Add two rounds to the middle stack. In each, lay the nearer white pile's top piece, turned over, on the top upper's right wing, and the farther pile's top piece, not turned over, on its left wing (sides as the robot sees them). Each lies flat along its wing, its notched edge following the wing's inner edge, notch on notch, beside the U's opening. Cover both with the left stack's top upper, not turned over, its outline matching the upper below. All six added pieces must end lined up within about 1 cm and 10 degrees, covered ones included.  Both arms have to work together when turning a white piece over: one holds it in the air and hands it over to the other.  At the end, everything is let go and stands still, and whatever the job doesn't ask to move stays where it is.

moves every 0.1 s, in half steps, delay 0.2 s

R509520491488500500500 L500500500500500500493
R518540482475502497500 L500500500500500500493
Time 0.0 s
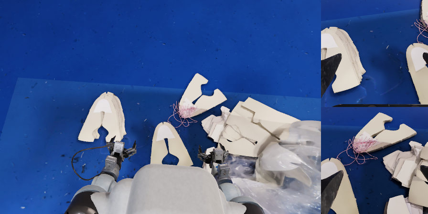C571 R563798311493560580599499510102e580723166 L461797319517556581597502478101e420722178

R529558476463502495493 L500500500500500500486
R535572471455502496493 L500500500500500500486e481496508
R541576471453502494487e602526574 L500500500500500500486e477496509
R543580470451502494490e710488633 L502500500500502500486
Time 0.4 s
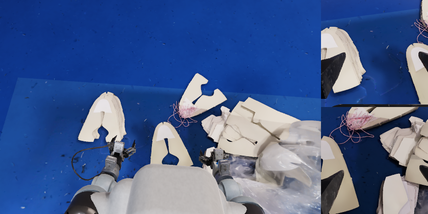C571 R566810305494577564600499510099e585725171 L461797319517556581598502478090e419722178

R538586469449498492488 L502500500500500500486
R540598463444498491492e686462713 L500500500500500500486
R542600469444498489494e632472715 L500500500500500500486
R542594481448498488500e578482702 L500500500500500500487
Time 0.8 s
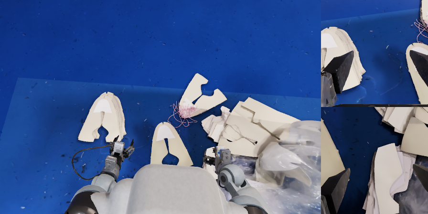C571 R572825299496594535600502506085e612726194 L461797319517556581597503478071e417721179

R531568504467496490500 L500500500500500500492
R518546514479498495500 Le485498506
R509526505490500497500 Le487498506
R507508505e503496526
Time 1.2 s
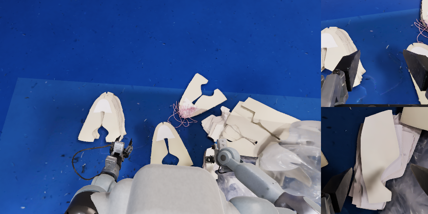C571 R577841294501600504600499507081e628723227 L461797319517556581597502478057e417721179

Re503496512
R504500501
R502500504
hold
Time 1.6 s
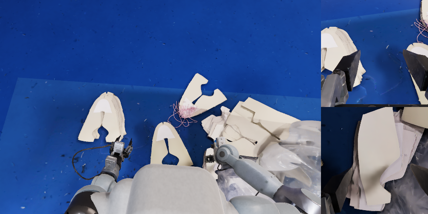C571 R577843295501600501600498507081e628722234 L461797319517556581597503478057e415721180

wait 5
R499526506498500502500
R499546510496500502500
R501550510496502502500
R503532506e499498536
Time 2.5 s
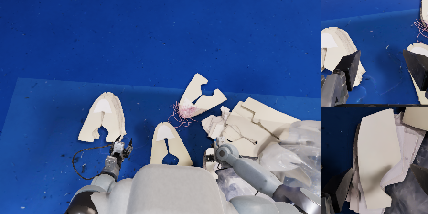C571 R577846296501600501600499507081e628723235 L461797319517556581597502478057e415721180

R504520501e507488539
R504516501
R502512500500498498495
R498504500500500500495
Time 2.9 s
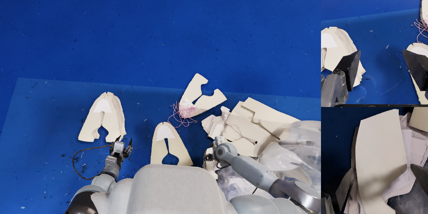C571 R577853297500600500600501506081e627724240 L461797319517556581597502478057e415721180

R498500500500500500495e501496510
R500500502500500500495e503496508
R502500500500498500495
R502500500500500500495
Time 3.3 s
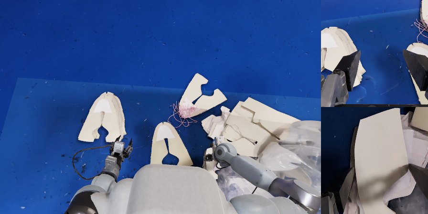C571 R577854297500600500600500506075e626724241 L461797319517556581597502478057e415721180

R500500498500500500495
R500500498500500500495
R500500498498500500495
R500500498500500500495
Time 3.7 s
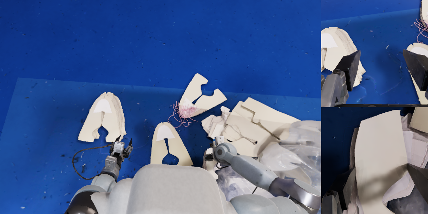C571 R577854297500600500600500507071e627724242 L461797319517556581597502478057e415721180

R500500500500500500509
R500496502
R498492500
R498484502
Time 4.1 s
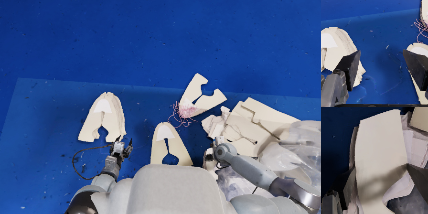C571 R578854297500600499600500506070e627724242 L461797319517556581597502478057e415721180

R496478502e517472526
R499472504e520464530
R503468506
R496480502
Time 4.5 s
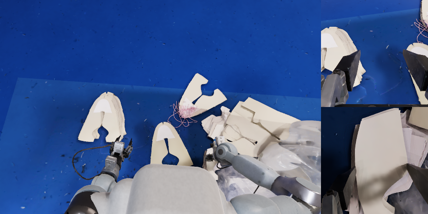C571 R578851296500600499600500506071e628721243 L461797319517556581597502478057e415721180

R494492503
R496498500
hold
hold
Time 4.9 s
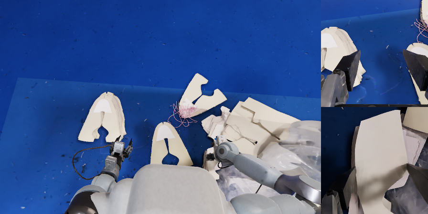C571 R578848297500600499600500506071e631718244 L461797319517556581597502478057e415721180

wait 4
R498488500503500508507 L518504496495508491500
R498476500504500516500 L535506490490516483500
R504462501507498521500 L549510486483526476500
R500452502510498529500e538428483 L562514482478534467500
R496448502510500531500e534426484 L563512484479536464500
R494450503510498529500 L561514484478534467500
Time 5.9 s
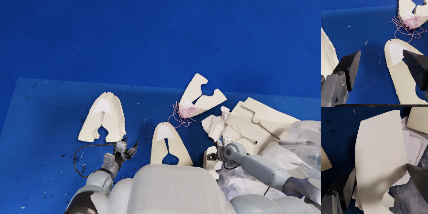C571 R576842297486599503599514507071e635711242 L471798316539559571592483464057e409722185

R485452506510498529500 L562518482478534467500
R481454506508500531500 L566516484477536465500
R475460509508500531500 L566520482475536465500
R477466511510500529500 L566520484477536465500
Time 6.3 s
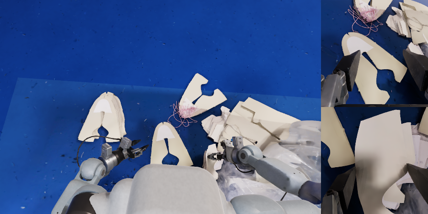C571 R573831298463592509593536510071e640699238 L486799311570553547571453447057e400727200

R475470511510500529500 L568520481477536465500e492546616
R471472512508498529500 L566520482476536467500e505546620
R469478514508498529500 L566516482476536467500
R466480518510500531500 L571514485475534465500
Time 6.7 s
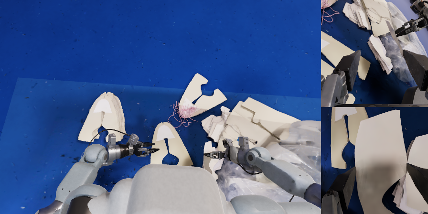C571 R565823300442580514582556514071e641696236 L501800306592536517539428442057e398736221

R464482515510500531500 L567514486478532467500
R463484513508500529500 L559514489478530470500
R463484513508500529500 L543512493483522480500e546520595
R462482515508500529500 L532510496488516485500e532508579
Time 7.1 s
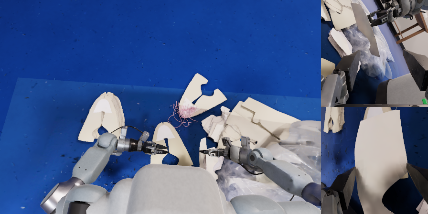C571 R557817304425563519566573519071e640700237 L514800301599511488504414450057e407746243

R464484515508500529500 L513510494493510495500
R462482515508500531500 L506508499
R464482515508500531500
R464484517508500531500 Le486490516
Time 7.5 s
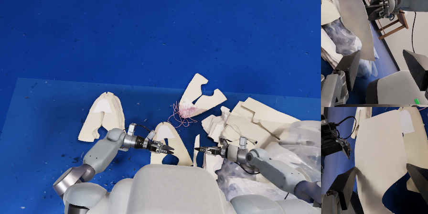C571 R548811307412543522548585524071e637707239 L520801301598501478491411456057e413748256

R464484517510500529500 Le484488520
R464484517510500529500 L497504494
R466484514507500527500
R469488514507500525500
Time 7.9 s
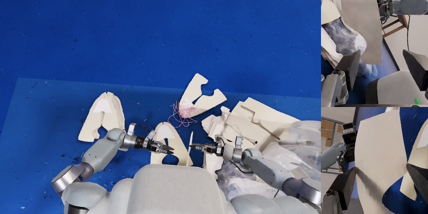C571 R539806310405520523526591531070e631718243 L520802301598501478491411456057e412747258

R479492511504500520500 Le486488518
R485498508504502514500 Le485486522
R495500505501502506500
hold
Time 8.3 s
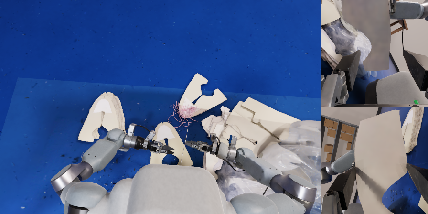C571 R532802313403502523510593535070e624726246 L520801300598501479491410456057e411747259

hold
hold
hold
hold
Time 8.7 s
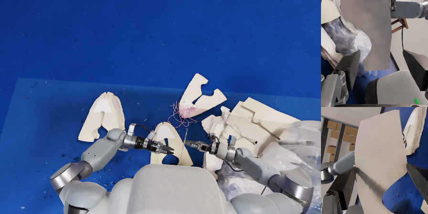C571 R532802313403500523509593535070e623728247 L520801300598501478491411456057e410746260

hold
hold
L518500496500498500495
L531500492500498500495
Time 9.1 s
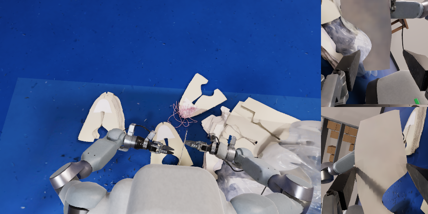C571 R532802313403500523509593535070e623728247 L520802300598501478491411456057e410746261

L534498486500500498495
L529498486500500498495
L521500489498498500495
L517500490498498500495e496498502
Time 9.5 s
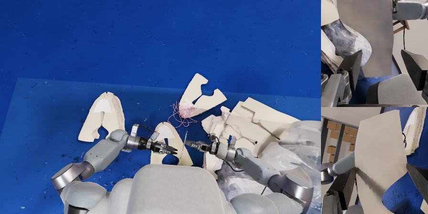C571 R532802313403500523509593535070e623728247 L525802300598501479492411456052e411747260

L513498492500500500495e495496509
L511500493500502500495
L512500497
L516500496
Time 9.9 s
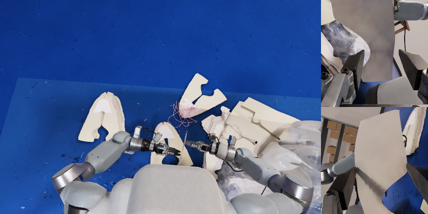C571 R532802313403500523509593535070e623728247 L528801298598501480492411456045e411747260

L514500496
L508500497500500500495
L504500498500500500495
L501500496500500500495
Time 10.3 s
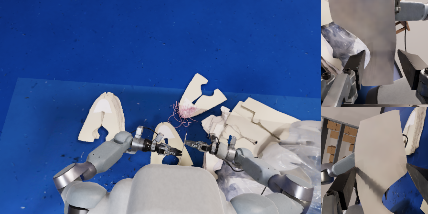C571 R532802313403500523509593535070e623728247 L530801298598501480492411456043e412747260

L501500496500500500495
L501500496500500500495
L502498498500502500495
L500498498500502500495
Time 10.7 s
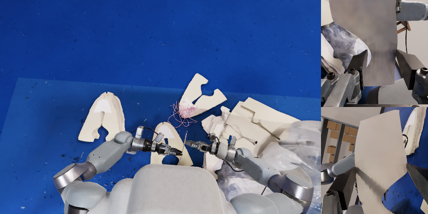C571 R532802313403500523509593535070e623728247 L530802298598502480493411456037e412747260

L500498498500500500495
L500498498500500498495
L502498500498500498508
hold
